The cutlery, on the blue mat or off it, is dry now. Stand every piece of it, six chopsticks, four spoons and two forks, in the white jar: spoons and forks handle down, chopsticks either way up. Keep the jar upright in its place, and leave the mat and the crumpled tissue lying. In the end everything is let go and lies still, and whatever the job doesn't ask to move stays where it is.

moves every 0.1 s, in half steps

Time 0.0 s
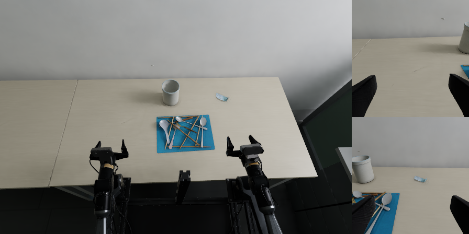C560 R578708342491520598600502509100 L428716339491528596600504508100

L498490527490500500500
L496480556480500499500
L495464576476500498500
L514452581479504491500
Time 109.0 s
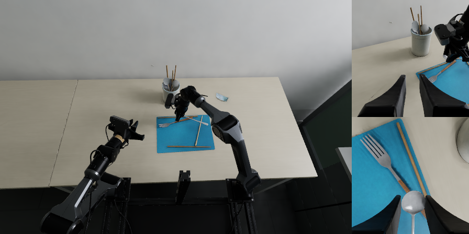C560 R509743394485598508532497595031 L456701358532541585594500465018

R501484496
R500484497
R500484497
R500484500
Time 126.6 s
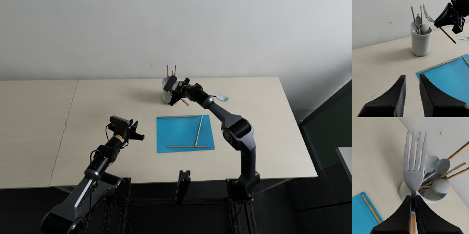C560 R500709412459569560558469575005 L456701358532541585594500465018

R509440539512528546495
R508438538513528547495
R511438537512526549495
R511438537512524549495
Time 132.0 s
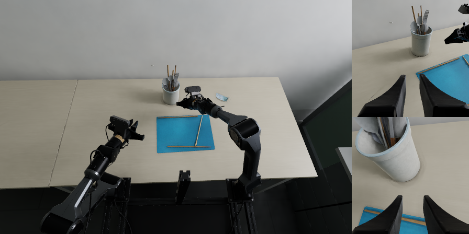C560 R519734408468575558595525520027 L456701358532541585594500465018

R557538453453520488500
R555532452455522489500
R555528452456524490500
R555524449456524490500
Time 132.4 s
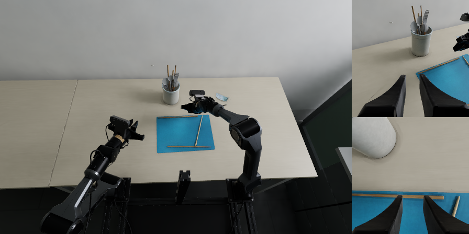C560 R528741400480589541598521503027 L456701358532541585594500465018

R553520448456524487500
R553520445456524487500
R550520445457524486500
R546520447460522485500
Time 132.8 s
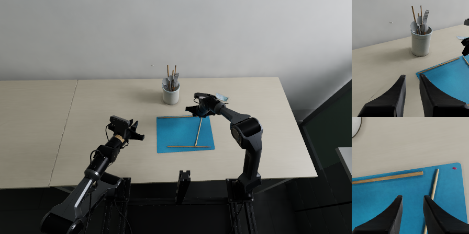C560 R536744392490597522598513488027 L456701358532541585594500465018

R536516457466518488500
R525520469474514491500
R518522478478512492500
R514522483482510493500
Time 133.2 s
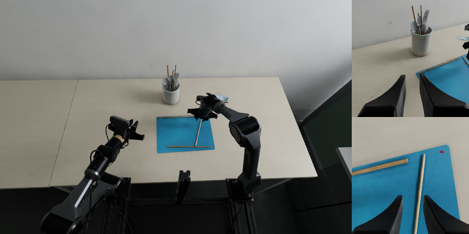C560 R540748388496599510598506481027 L456701358532541585594500465018

R511518486485510493500
R511514486487508494500
R510512488487508494500
R510512488487508494500
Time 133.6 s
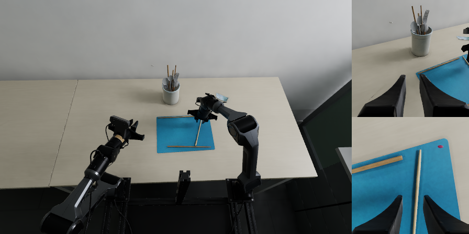C560 R541751387498600505597503478027 L456701358532541585594500465018

R510512488487508494500
R509508489491506495500
R506502492493506496500
R505498494494504498500
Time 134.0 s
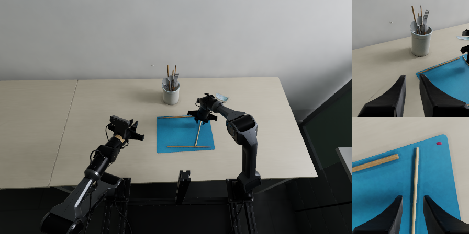C560 R541753386499600502597501476027 L456701358532541585594500465018

R505498494494504498500
R505496494494504498500
R505496494495504496500
R504496495
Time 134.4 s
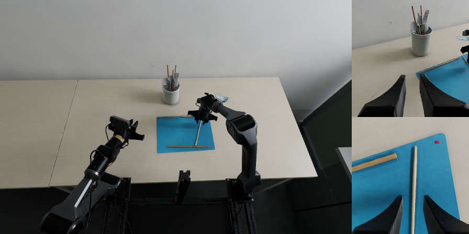C560 R542753386500600500597500475027 L456701358532541585594500465018

R503498497
hold
hold
hold
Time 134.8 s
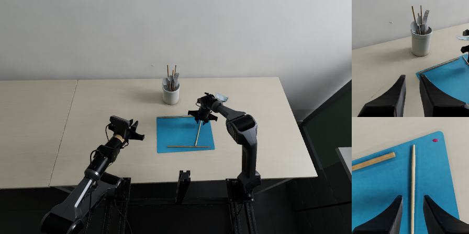C560 R542753385500600499596499474027 L456701358532541585594500465018

hold
R502514501500498500494
R502522501500500500494
R502526504
R502526504
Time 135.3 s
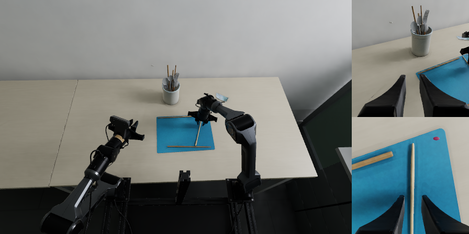C560 R542755385501600498596498474022 L456701358532541585594500465018

R502524504
R503524503
R502524501
R503524500
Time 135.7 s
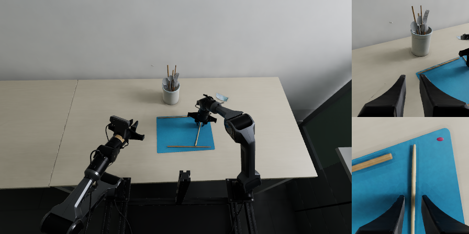C560 R542758385501600498596499474022 L456701358532541585594500465018

R503522500
R503516500
R503510500
R504508501
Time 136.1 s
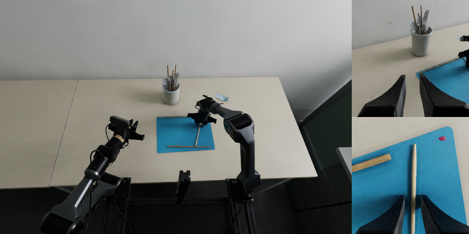C560 R542760385501600498596499474022 L456700358532541585594500465018

R503506500
R503506500
R503506500
R502504501
hold
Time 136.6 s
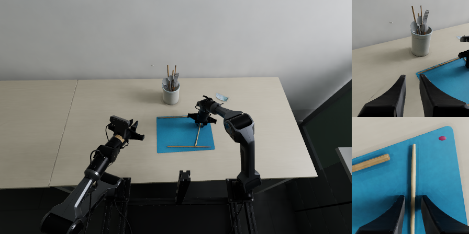C560 R542760385501600499596499474022 L456700358532541585594500465018

hold
R502500501500498500478
R503500500500500500478
R500500500500500500491
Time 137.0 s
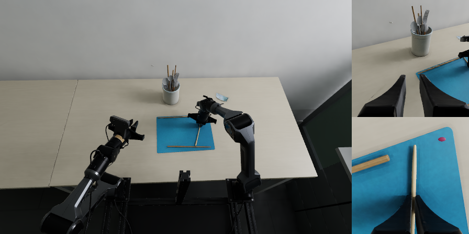C560 R542760385501600499596499473004 L456700358532541585594500465018

R500500500
R500480500
R500460500
R500418500
R499380502
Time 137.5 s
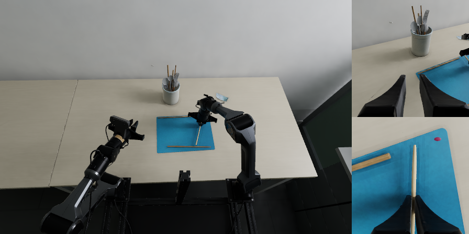C560 R542755385501600499596499473004 L456700358532541585594500465018

R497402503
R499440502
R500474497
R500486497
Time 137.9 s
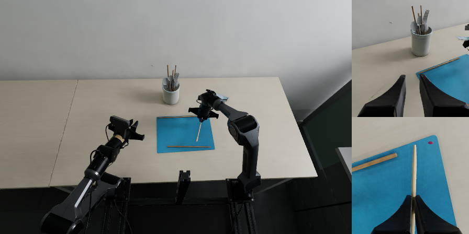C560 R542747386501600499596499473004 L456701358532541585594500465018

R498486499
R498486499
R497486500
R497488503
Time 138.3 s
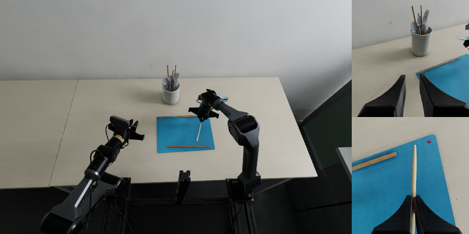C560 R542745386501600499596499473004 L456701358532541585594500465018

R499494502
hold
hold
hold
R492468509513492506496
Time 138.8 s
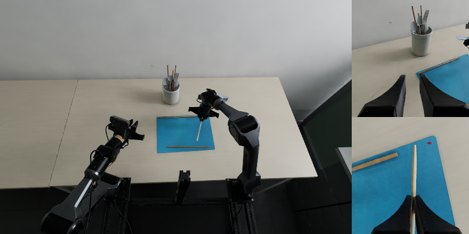C560 R542744386500600500597500474004 L456700358532541585594500465018

R485434519527484512496
R472426534535476514496
R461436548540474515496
R451450556541474513496
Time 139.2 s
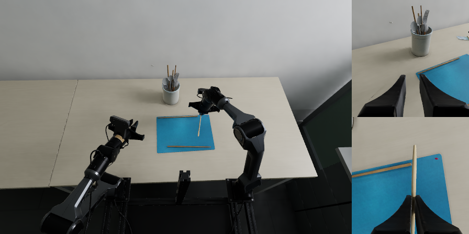C560 R540734390494599514598508484004 L456701358532541585594500465018

R443450560543472514496
R438444563545472514496
R438436566545472514496
R437432564547474512496
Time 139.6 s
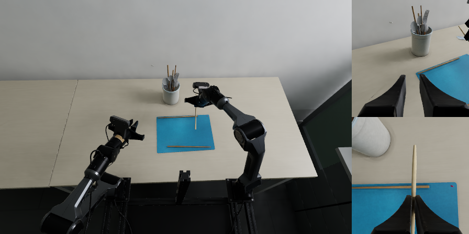C560 R532725401483592536599516504004 L456700358532541585594500465018

R436428562547474512496
R435422558550474512496
R436418553550474512496
R435414550551476511496
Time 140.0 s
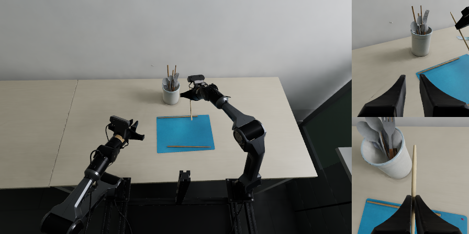C560 R523715409473580553596518522004 L456701358532541585594500465018

R437410549551476511496
R436406546551478511496
R439404543552480509496
R439406540552480509496
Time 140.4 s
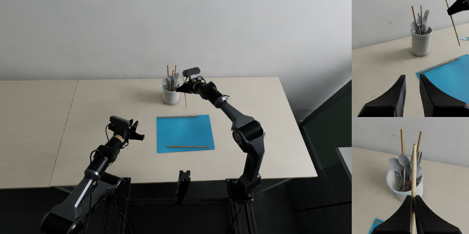C560 R514701417462563568592514538004 L456700358532541585594500465018

R440408539552482509496
R441414540553484508496
R442424543552484506496
R440450557552486506496
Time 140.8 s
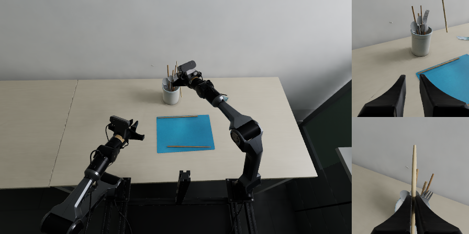C560 R506688423454541578587505549004 L456700358532541585594500465018

R441470568552490506496
R457488553536494506496
R465522539523496506496
R472548531516498506496
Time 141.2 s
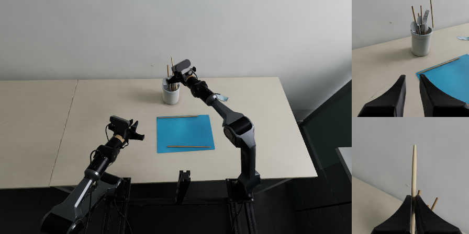C560 R500689432451527583586497552004 L456700358532541585594500465018

R473558530513496506496
R479574516509496505496
R486582504506496502496
R493584499
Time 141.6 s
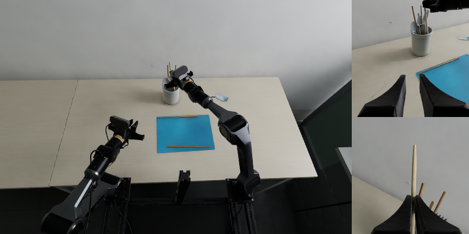C560 R498700434449523583585495553004 L456700358532541585594500465018

R496566499
R496556499
R496548499
R496544499
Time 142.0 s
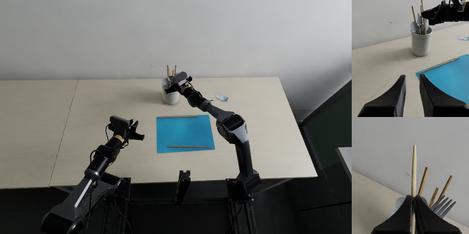C560 R497709434449523583584495553004 L456700358532541585594500465018

R497542497
R497538497
R497532497
R497526497
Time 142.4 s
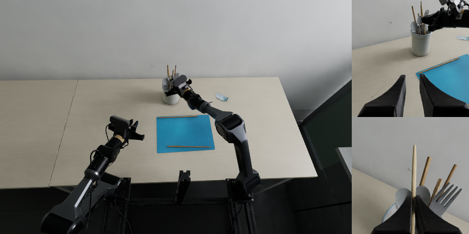C560 R497714433449523583584495554004 L456700358532541585594500465018

R497524497
R497526497
R497526497
R497522497
